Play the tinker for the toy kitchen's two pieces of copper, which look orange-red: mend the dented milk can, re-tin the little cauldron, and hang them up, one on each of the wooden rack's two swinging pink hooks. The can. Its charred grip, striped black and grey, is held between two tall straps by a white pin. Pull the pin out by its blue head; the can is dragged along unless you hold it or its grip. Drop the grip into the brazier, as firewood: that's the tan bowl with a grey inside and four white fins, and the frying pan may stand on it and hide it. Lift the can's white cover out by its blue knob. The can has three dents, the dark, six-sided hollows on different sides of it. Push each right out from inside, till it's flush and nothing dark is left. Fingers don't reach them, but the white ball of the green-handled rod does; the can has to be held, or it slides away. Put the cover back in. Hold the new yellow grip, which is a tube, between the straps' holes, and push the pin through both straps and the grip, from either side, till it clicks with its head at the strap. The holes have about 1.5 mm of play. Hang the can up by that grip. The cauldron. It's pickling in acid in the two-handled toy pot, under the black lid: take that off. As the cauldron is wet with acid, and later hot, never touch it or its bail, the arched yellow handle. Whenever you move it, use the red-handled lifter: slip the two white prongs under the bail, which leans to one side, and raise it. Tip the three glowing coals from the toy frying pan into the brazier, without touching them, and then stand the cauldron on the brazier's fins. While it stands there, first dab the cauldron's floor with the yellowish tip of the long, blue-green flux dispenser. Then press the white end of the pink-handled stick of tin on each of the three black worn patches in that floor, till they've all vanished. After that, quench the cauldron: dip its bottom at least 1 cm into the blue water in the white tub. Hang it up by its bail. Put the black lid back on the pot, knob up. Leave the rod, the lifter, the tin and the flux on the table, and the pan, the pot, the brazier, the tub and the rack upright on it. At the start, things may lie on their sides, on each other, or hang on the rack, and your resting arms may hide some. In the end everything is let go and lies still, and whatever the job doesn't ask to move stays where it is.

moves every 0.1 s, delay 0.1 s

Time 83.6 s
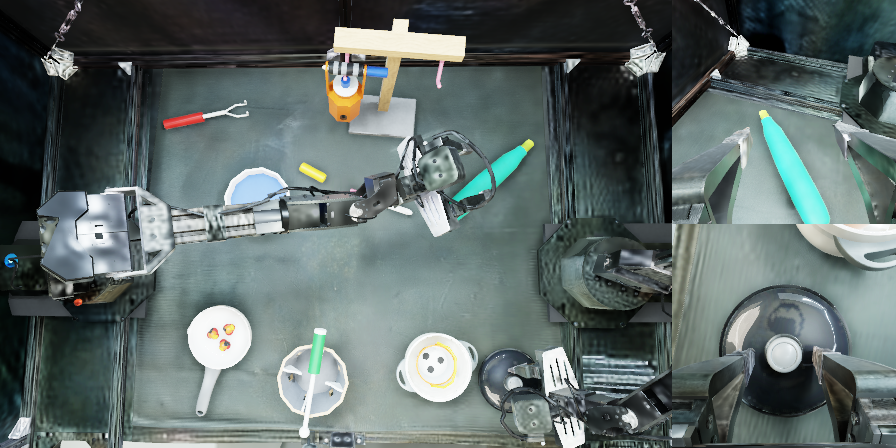C585 R582711190465593491523499403044 L557674290589531535539492408065

L478479525497479494500
L476482524497479495500
L473486522497480496500
L471488520498480497500
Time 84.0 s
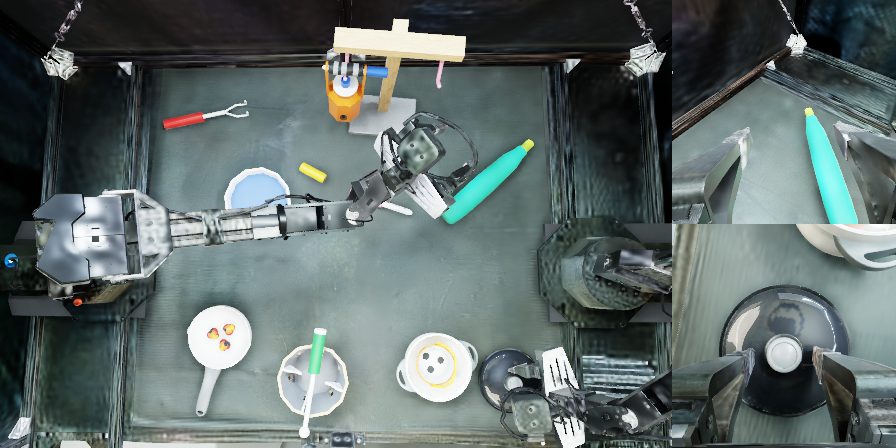C585 R582711190465593491523499403044 L547676301576531557563487423065

L481484512499487497500
L480486509499488498500
L475487509499486499500
L480486507500489499500
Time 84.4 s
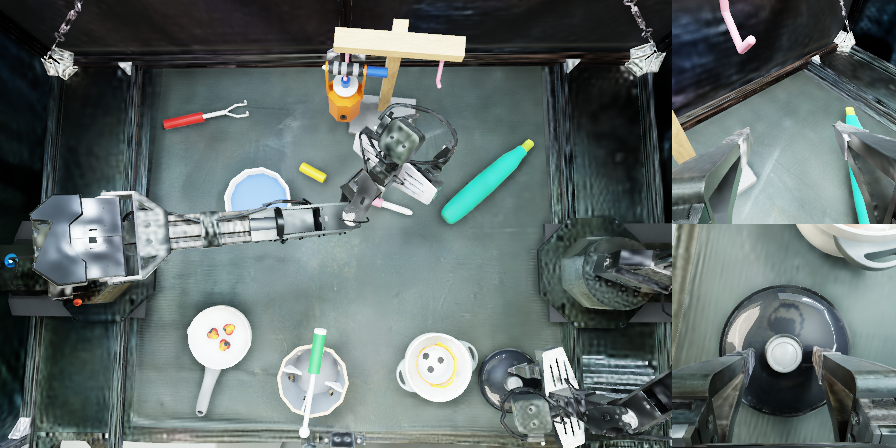C585 R582711190465593491523499403044 L537680308562534571578486439065

R500493501 L478487506500488500500
R501485500 L473490506499486501500
R501484500 L478489503499489500500
R501477498 L476491503499489500500
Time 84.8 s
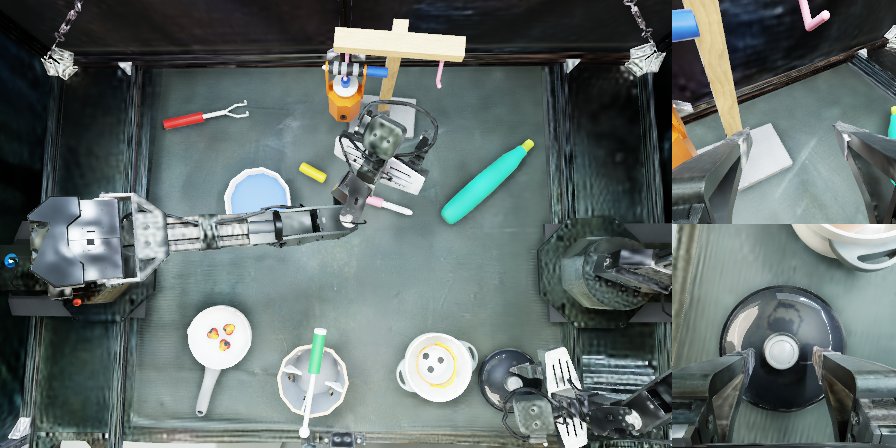C585 R582708191465593491522499403044 L527683312546539580588489454065

R502471499 L471492503499487502500
R501473498 L476491501499489501500
R502473499 L475491499499489502500
R502471499 L476491497499490502500
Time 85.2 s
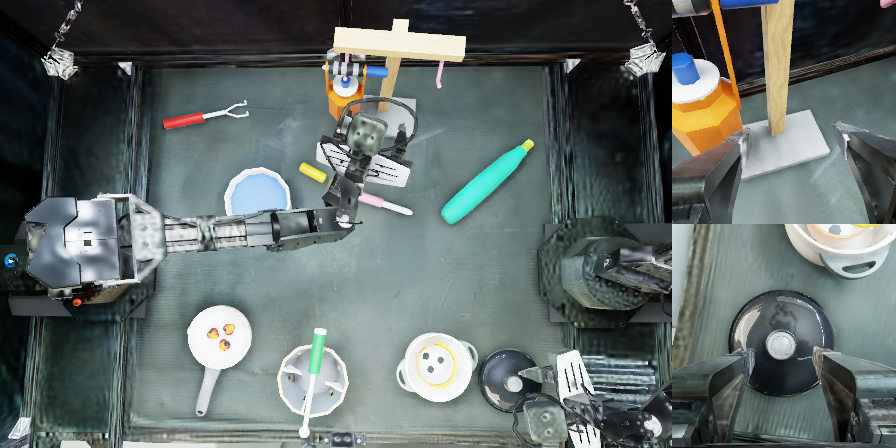C585 R583700191465593491522499403044 L515687314530543585595494470065

R501472499 L476491498499490502500
R501481498 L487488497500494500500
R500485498 L490487496500496500500
R500486498 L491487495501497500500
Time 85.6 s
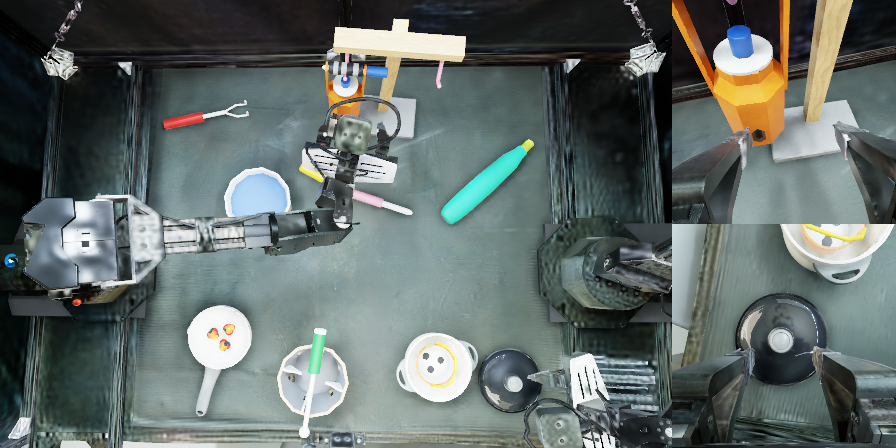C585 R584692191465593492522499402044 L506690314516547587599499483065

R499487498 L492487495501497500500
R500488497 L494487495500497499500
R499490498 L496486495500498498500
R499491498 L497486496501499498500
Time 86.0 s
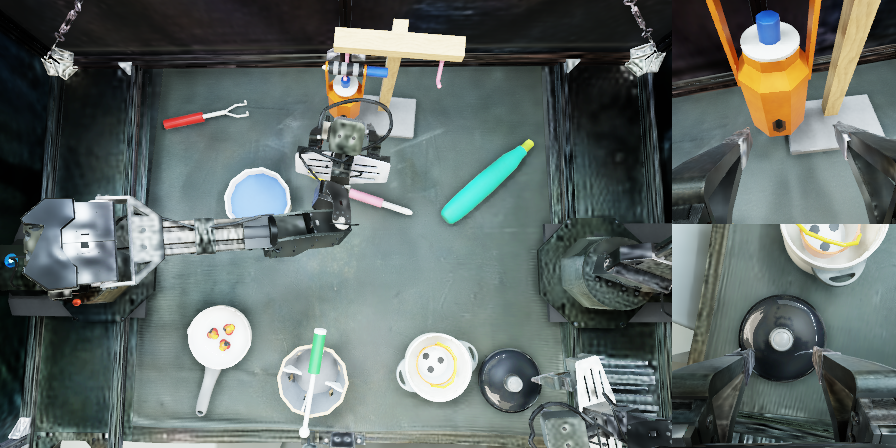C585 R584689191465593491522499402044 L501691313508548587599502489065

R499491498 L497485496501499499500
R499491498 L498486496501499499500
R499492497 L499486496
R499494498 L502485496501501497500
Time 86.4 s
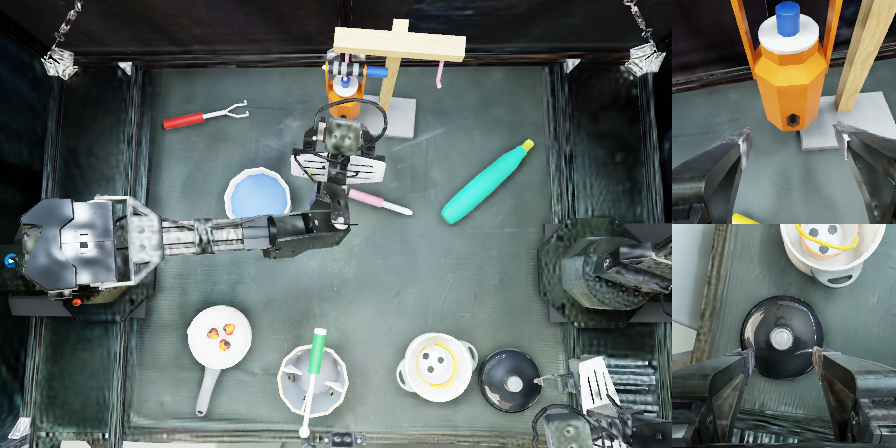C585 R584687191465593491522499402044 L498692313504549587600505493065

R499496498 L504484496501501497500
R499497498 L506483497502501496500
R499497498 L507483497502502496500
R499497498 L508483497502502496500
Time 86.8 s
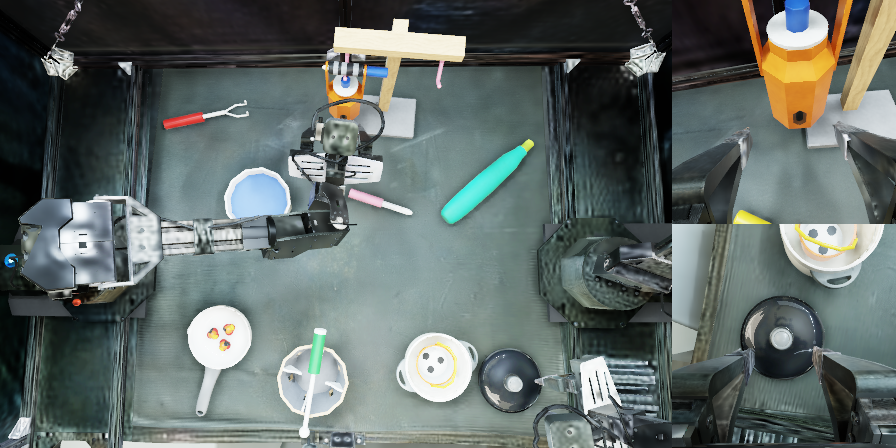C585 R584686191465593491522499402044 L497692313502549587600506494065

R499497498 L508484497502503496500
L507485497501502496500
L505490499
L502494501
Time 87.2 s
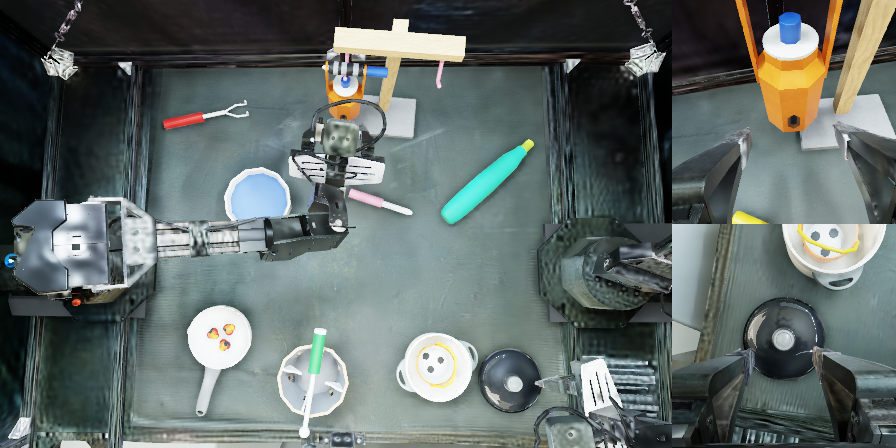C585 R584686191465593491523499403044 L498689312505548587600503493065

L502497501
L501499500
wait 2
L501504509
L502508518
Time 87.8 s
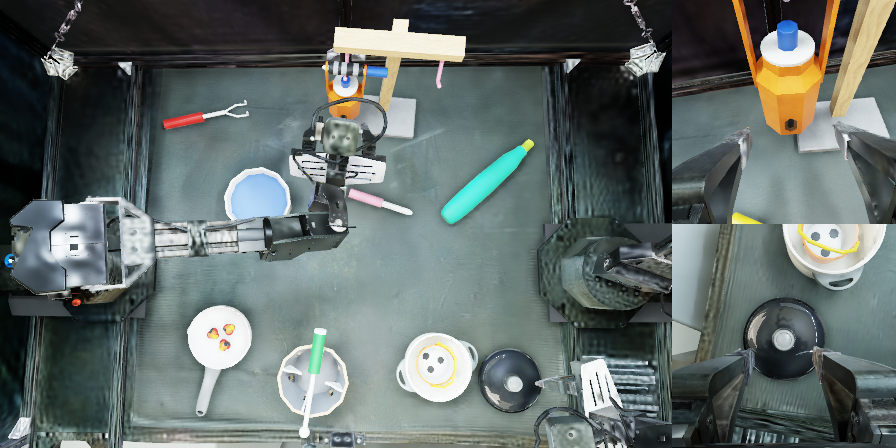C585 R584685191465593491523499403044 L499688312506548588600502492065

L501511523
L499515525
L498515518
L499515514
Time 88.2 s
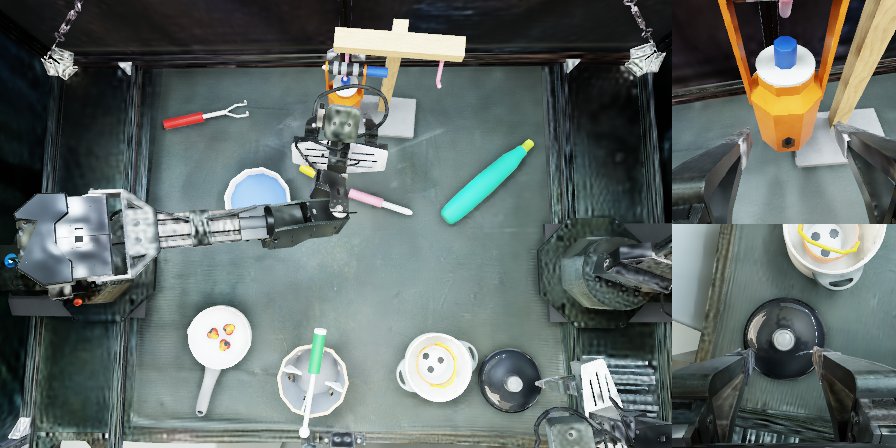C585 R584685191465593491523499403044 L500689318507548588600500491065

L499515513
L498515514
L497513512
L497512511
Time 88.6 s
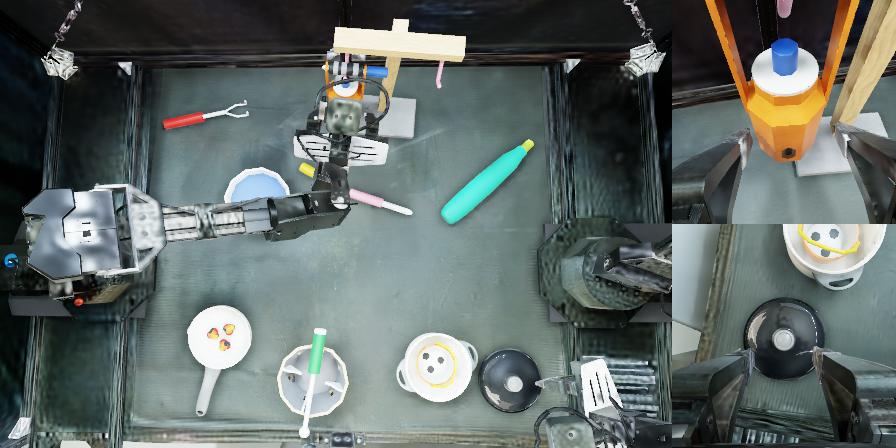C585 R584685191465593491523499403044 L501691321508548588600501491065

L498512511
L498513512
L498513512
L497513511
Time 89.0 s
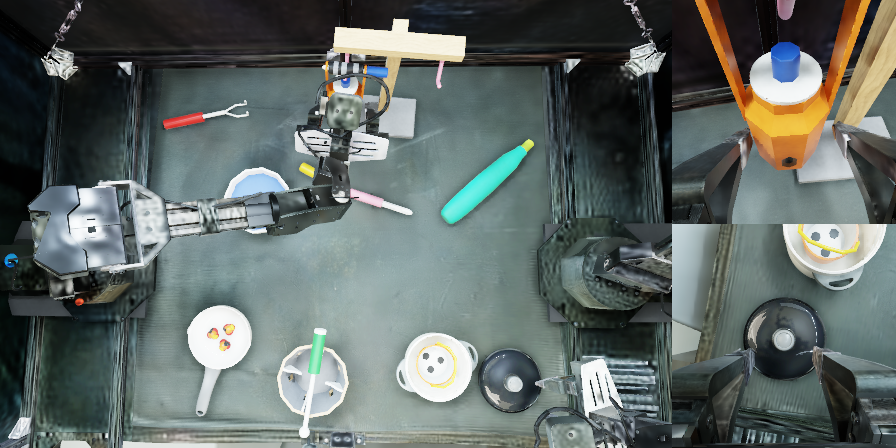C585 R584685191465593491523499403044 L501692323508548588600501491065

L496511510
L496511506
L497509504
L497509504
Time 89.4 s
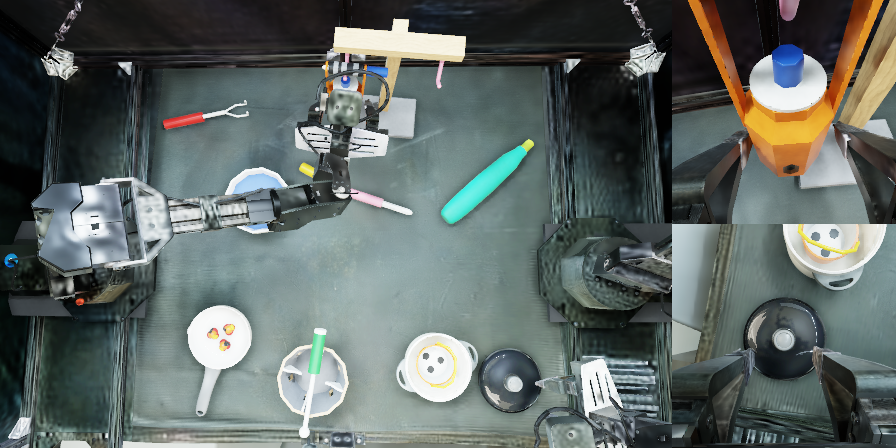C585 R584685191465593491523499403044 L501693325508548588600501491065

L497509504
L496509505
L497507504
L498504503
L499502501
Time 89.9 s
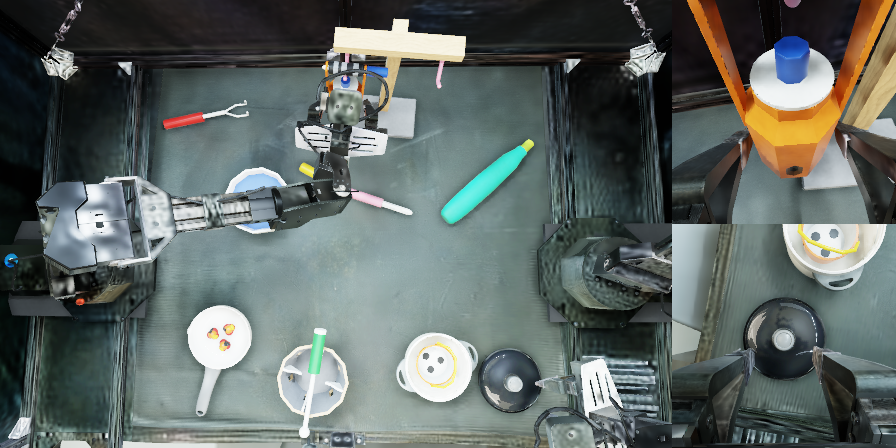C585 R584685191465593491523499403044 L500694326506548588600502492065

hold
hold
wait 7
L499501500499500500460
L500501499499501500460
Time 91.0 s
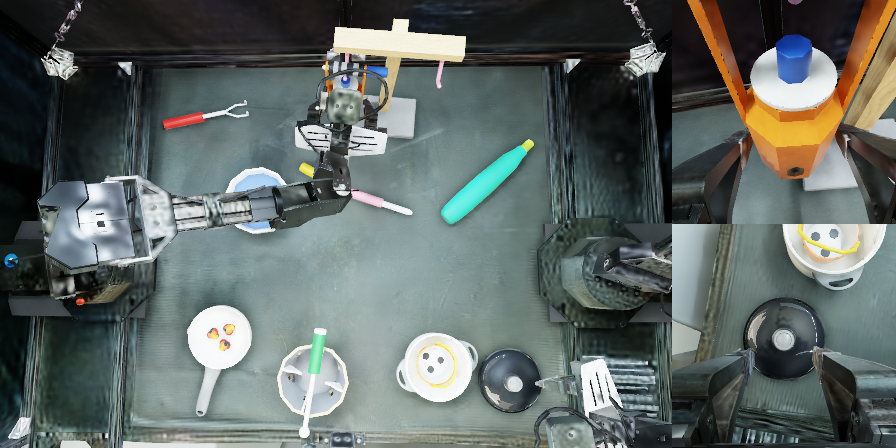C585 R584685191465593491523499403044 L500695326506548587600502492060

L500499500500501500460
L500499499500500500460
L500499498500501500460
hold
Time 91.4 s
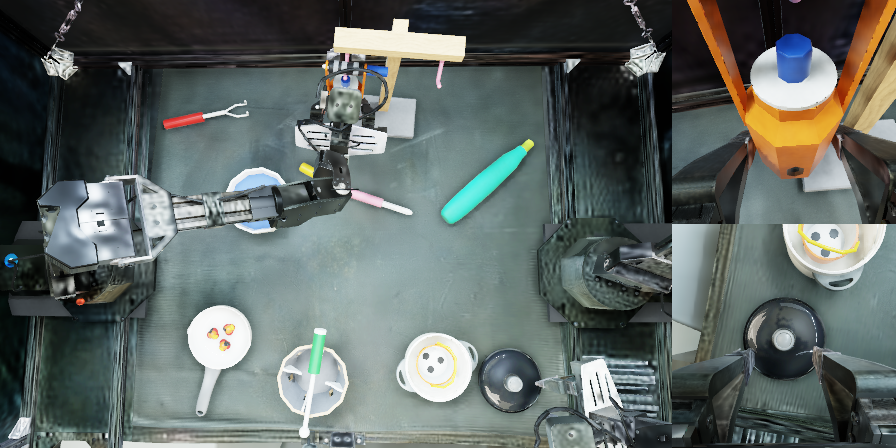C585 R584685191465593491523499403044 L500695326506548587600502492056

hold
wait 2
L500496498
L500493498
L500491496
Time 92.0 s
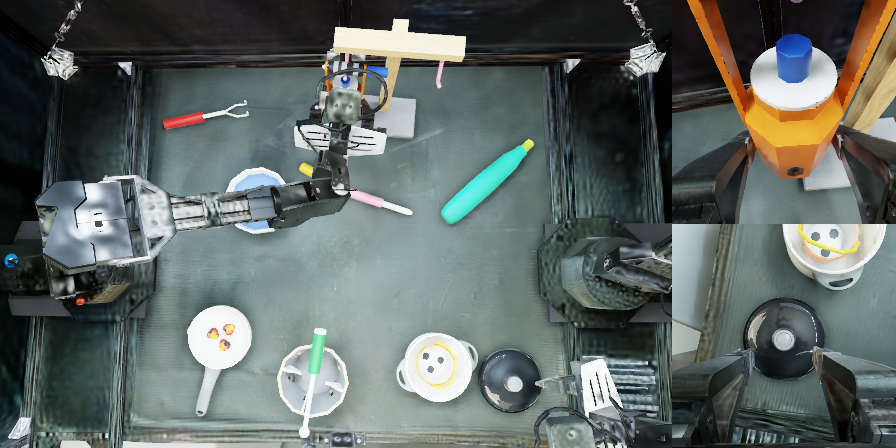C585 R584685191465593491523499403044 L500695326507549587600502491056

L500489493
L500486492
L501485491
L503482491
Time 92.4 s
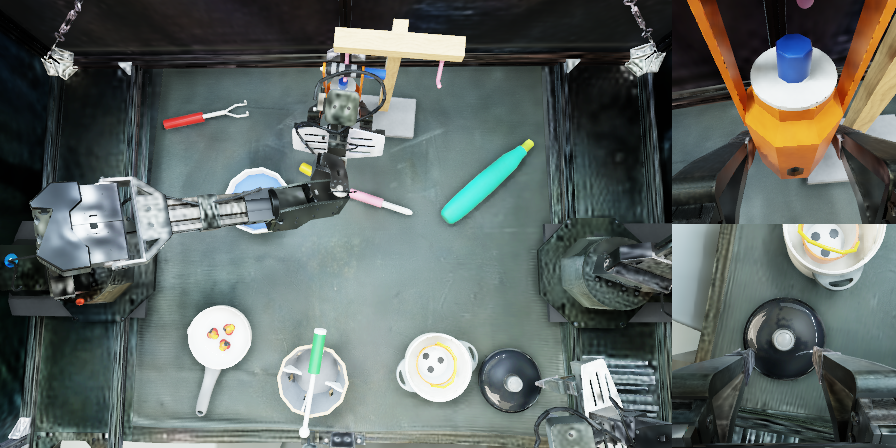C585 R584685191465593491523499403044 L499694324506549587600502492056

L502483491
L502483491
L502484490
L502486488
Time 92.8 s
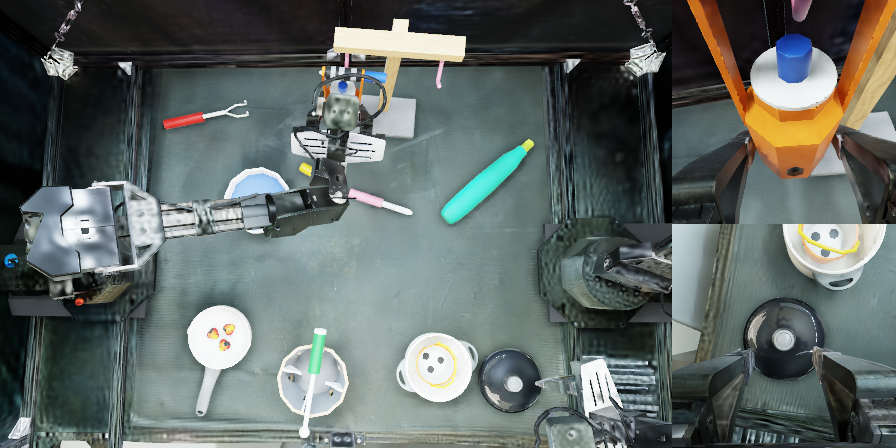C585 R584685191465593491523499403044 L499691321506549587600502492056

L501488486
L501490487
L502490491
L502491493
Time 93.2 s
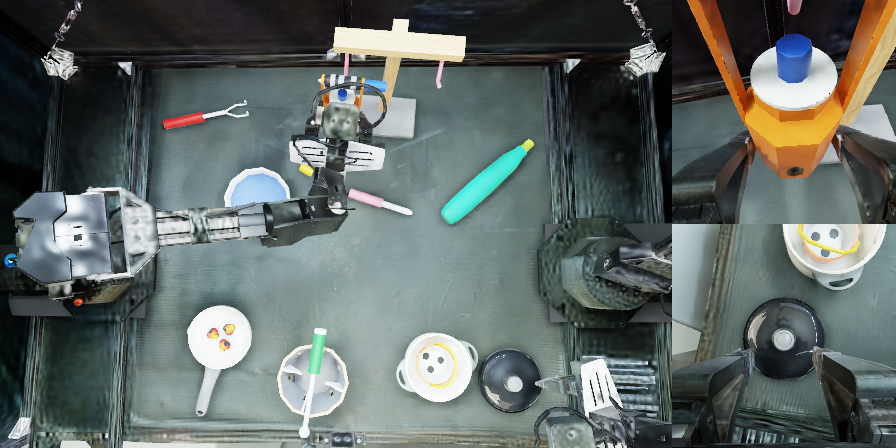C585 R584685191465593491523499403044 L499690318506549587600503492056

L501491493
L501491491
L502490490
L502491491
